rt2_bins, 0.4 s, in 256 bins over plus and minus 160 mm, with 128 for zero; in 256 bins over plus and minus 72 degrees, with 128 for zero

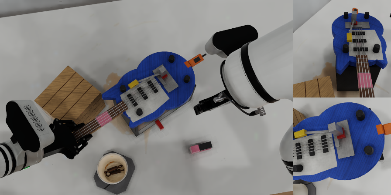R 311 -166 169, 8 34 -94, 17 -93 -32, 30. L 318 112 158, 25 -62 -75, -93 -37 0, 23. Camera 109 15 1037, 28 -6 -96, -22 -97 0

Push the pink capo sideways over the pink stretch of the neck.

0 101 146 98 121 157 54 130 128 128 128 128 128 128 255
